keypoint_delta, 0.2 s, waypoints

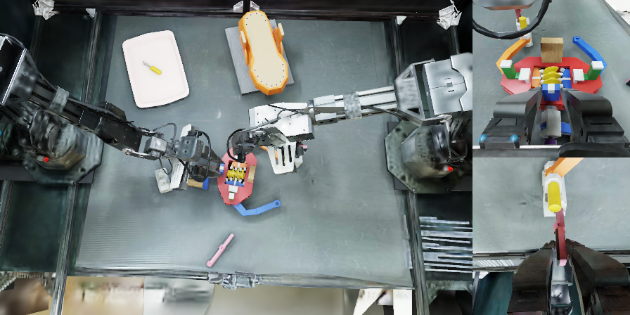R 158 828 262, 48 88 3, -5 -1 100, 9. L -35 872 226, 85 51 -14, -16 0 -99, 21. Camera 937, 1 96 28, 100 -1 0

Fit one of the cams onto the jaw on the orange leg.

R499512500502499509502500491 L500500500504500521497500479
